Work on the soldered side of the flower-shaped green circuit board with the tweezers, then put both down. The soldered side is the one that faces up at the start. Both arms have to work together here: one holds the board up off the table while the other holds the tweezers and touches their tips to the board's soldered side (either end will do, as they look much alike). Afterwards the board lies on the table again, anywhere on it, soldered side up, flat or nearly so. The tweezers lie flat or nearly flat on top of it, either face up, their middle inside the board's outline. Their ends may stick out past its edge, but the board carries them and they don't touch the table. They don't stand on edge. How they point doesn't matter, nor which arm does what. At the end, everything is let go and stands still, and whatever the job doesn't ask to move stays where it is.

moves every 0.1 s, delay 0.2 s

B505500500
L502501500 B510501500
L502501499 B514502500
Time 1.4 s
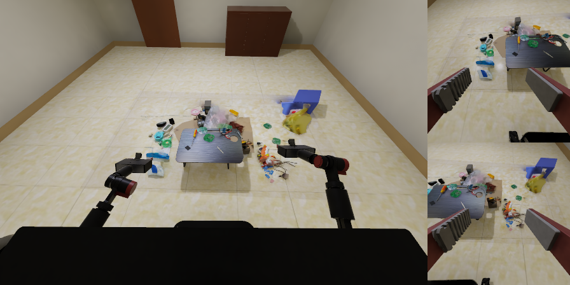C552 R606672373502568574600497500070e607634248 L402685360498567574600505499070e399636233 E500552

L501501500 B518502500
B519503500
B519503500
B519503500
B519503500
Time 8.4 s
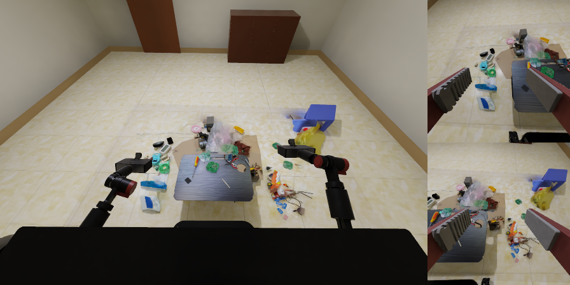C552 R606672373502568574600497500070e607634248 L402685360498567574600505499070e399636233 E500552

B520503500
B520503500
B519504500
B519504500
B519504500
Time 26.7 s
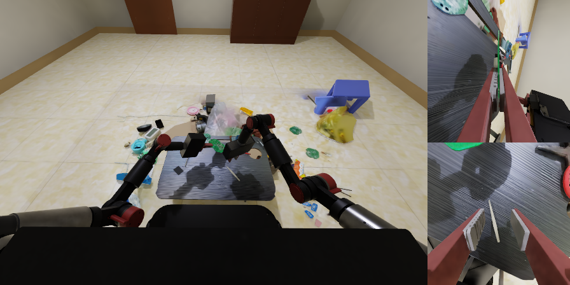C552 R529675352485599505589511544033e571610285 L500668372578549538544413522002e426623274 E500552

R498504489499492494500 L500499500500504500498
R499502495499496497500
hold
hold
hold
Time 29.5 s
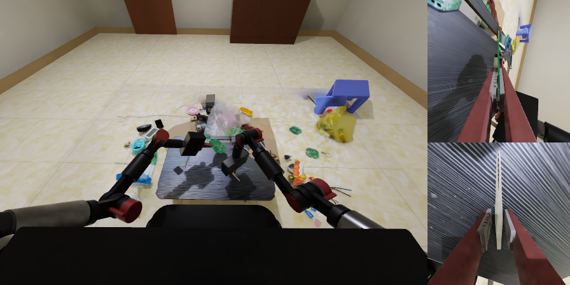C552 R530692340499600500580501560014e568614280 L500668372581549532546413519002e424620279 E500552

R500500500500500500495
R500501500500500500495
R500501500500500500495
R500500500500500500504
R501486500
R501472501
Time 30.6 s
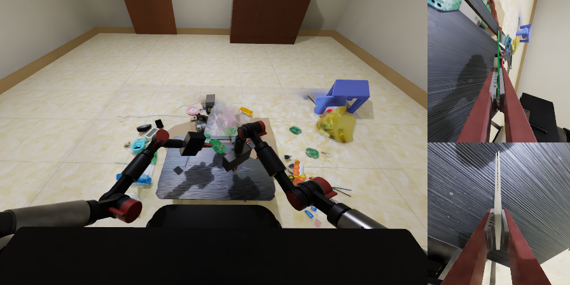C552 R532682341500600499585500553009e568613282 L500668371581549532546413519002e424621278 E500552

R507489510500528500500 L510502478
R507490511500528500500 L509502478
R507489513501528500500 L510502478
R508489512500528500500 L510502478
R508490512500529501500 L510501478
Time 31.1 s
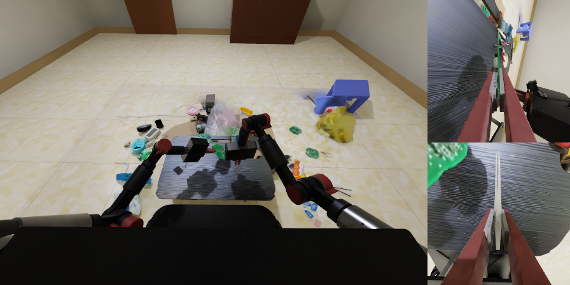C552 R536676346500600500600500504009e568609285 L505668361581550532546413519002e427626267 E500552

R508490513500529500500 L509502478
R508490512500528500500 L509502478
R507490511501527500500 L510502478
R507491511500527500500 L510501478
R504493508500523500500 L510501478
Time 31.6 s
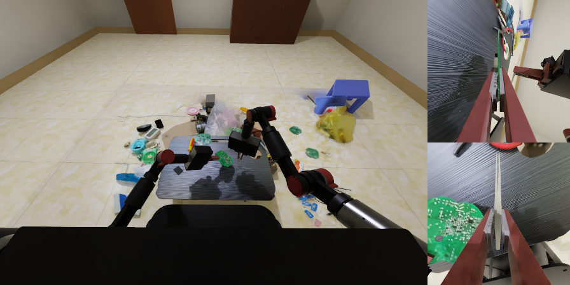C552 R540670352500600500588500452009e568605289 L509668349581550532546413519002e430630256 E500552

R502495506500520500500 L510501478
R496500501500513501500 L509501480
R492504498500507500500 L507502483
R488508493500504500500 L504501490
R485510491 L501501498
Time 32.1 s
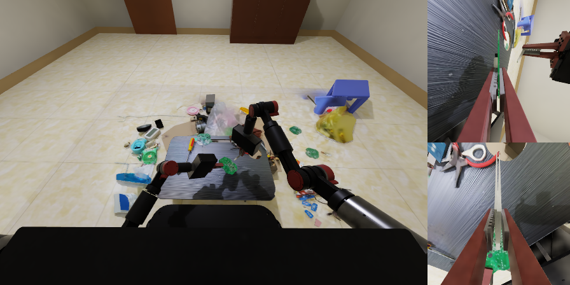C552 R541668355500600501565500424009e567602291 L514669339581550532546413519002e434632246 E500552

R490507494
R496502498
hold
hold
R499503500
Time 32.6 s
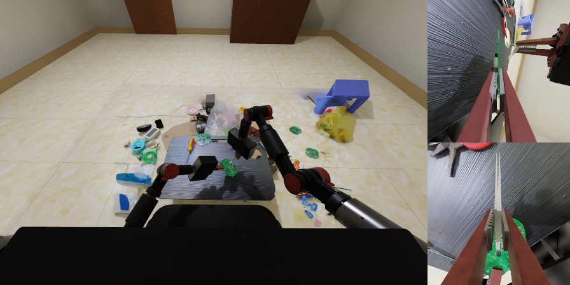C552 R536671352499600500563501422009e565602289 L515669337581550532546413519002e434632244 E500552

R498505499
R497505499
R497506499
R497506499
R497506499
R497506499
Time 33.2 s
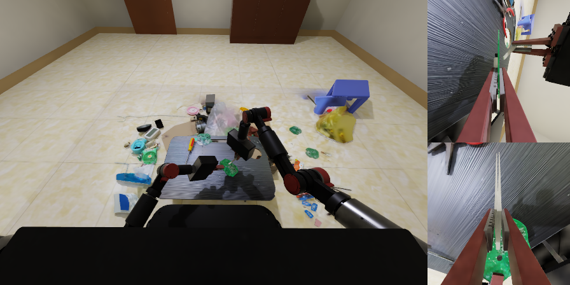C552 R535673352499600501563501422009e565603289 L515669337581550532546413519002e434632244 E500552

R496506498
R498503499
hold
R500501500
R501502500
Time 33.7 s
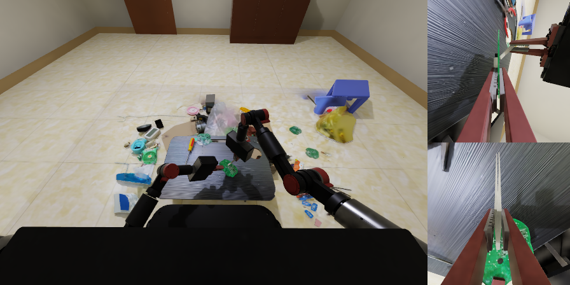C552 R534675352500600501563501422009e564603288 L514670337580551532547414520002e434632244 E500552

R501502500
R501502501
R501501501
R502501500
R502502500
R501502501
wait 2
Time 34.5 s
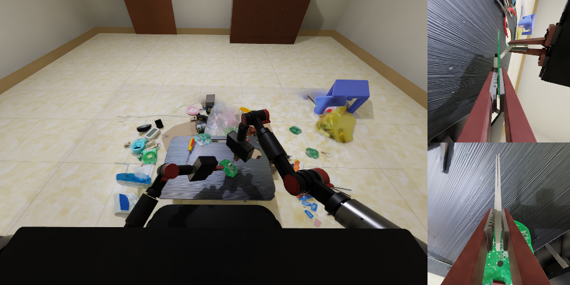C552 R535676352499600501563501422009e564603288 L515670337580550532547414519002e434632244 E500552

hold
hold
R504497503 L500509500
R507494505 L500519500
R508492507 L499519500
R508492507 L499517499
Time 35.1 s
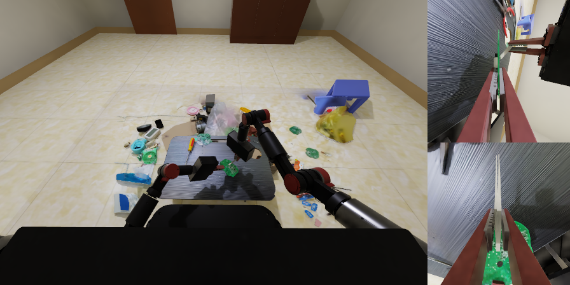C552 R536676352500600501563501422009e565603289 L516671337581549532546413518002e434632244 E500552

R505495504 L500514499
R501499501 L499511500
L500510501500499500540
L500510500499499500540
L500510499499500500539
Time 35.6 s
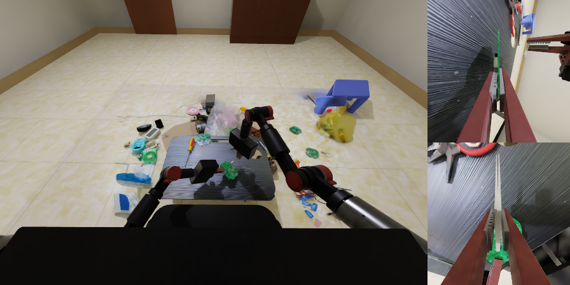C552 R538673354500600500563500422009e566601290 L516677337581549532546413518002e433632245 E500552

L501510500500500500526
L501509500500500500514
L500508500
L493505497
L486503494
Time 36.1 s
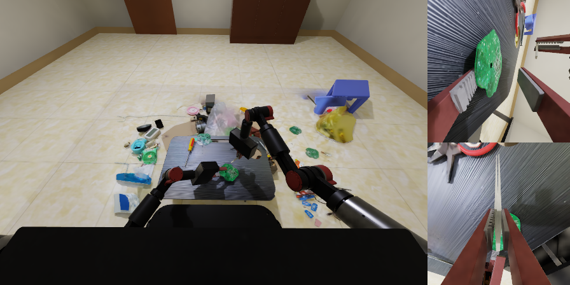C552 R538673354500600500563500422009e566601290 L517682337581549532545413519049e432632246 E500552

L484502493
L483500493
R493506491 L478494490
R485512483 L472490488
R481515478 L465486485
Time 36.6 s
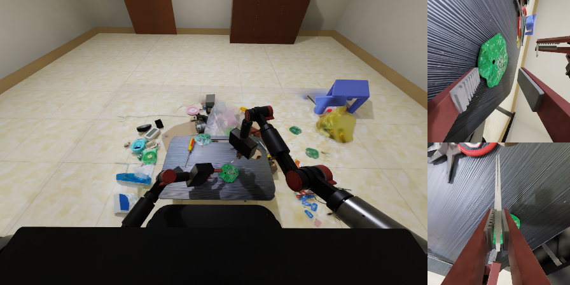C552 R538673354500600501563501422009e566602290 L509681334581549532545413518049e428634242 E500552

R480515477e484512479 L460482482
R482513479e485510481 L466485484
R483512481 L473489488
R491507490 L486496493
R498503497 L496501498
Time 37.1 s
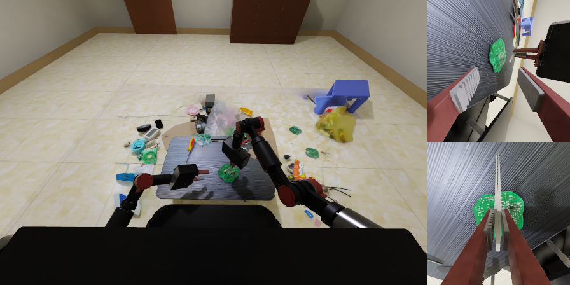C552 R528680343500600500563500422009e560607281 L492672328581549532545413518049e419637233 E500552

hold
hold
L499502499
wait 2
R496510497
R491519493
R493517494
R496513496
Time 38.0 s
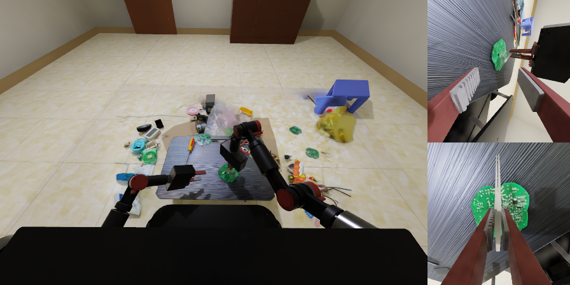C552 R526683341499600501563501422009e559608279 L489671327581549533546413518049e417637232 E500552

R498510498
R499508499
R500505500
hold
R500501500500500500522
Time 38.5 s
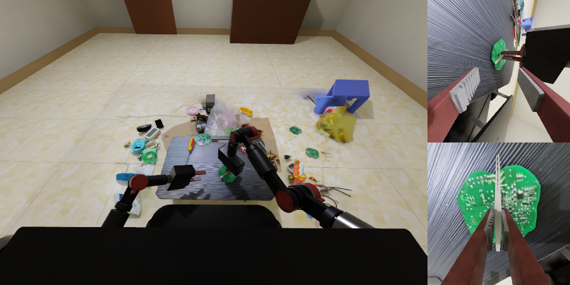C552 R524689339499600500563501422009e558609279 L489671327581549533546413518049e417637232 E500552

R500500500500500500522
R500500500500500500514
hold
hold
hold
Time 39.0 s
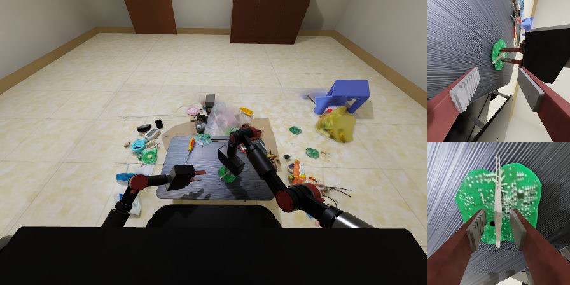C552 R524689339499600500563501422030e558609279 L489671327581549533546413518049e417637232 E500552

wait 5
R501486501500500500520
R502471502500500500520
R511465509500500500511
R519462516
R520467517
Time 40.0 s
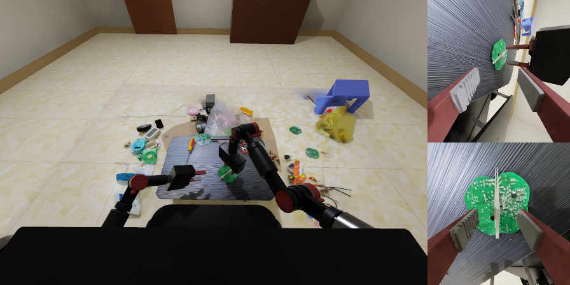C552 R525682340500600500563500422050e558608279 L489671327581549533546413518049e417637232 E500552

R517473514
R508486508
R502497502
hold
hold
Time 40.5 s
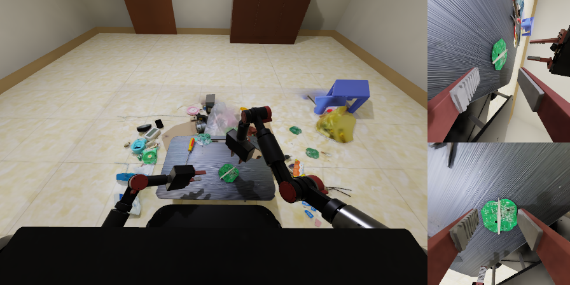C552 R533668347500600501563501422050e561605284 L489671327581549533546413518049e417637232 E500552

hold
hold
hold
hold
hold
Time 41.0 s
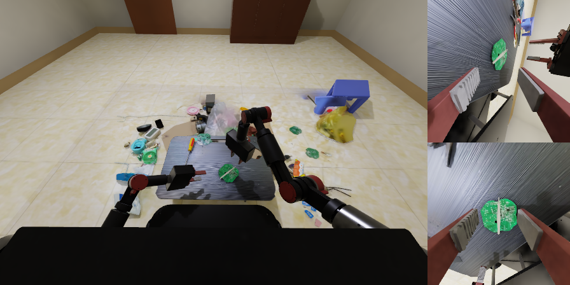C552 R533668347500600501563501422050e561605284 L489671327581549533546413518049e417637232 E500552

hold
hold
hold
hold
hold
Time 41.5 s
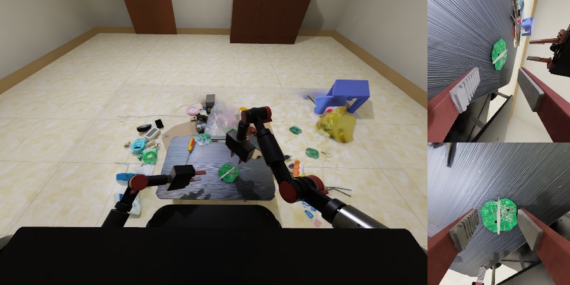C552 R533668347500600501563501422050e561605284 L489671327581549533546413518049e417637232 E500552

hold
hold
hold
hold
hold
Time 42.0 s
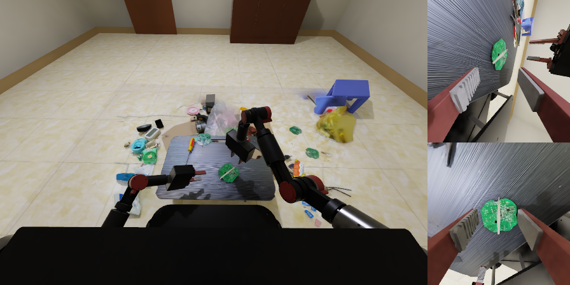C552 R533668347500600501563501422050e561605284 L489671327581549533546413518049e417637232 E500552

done
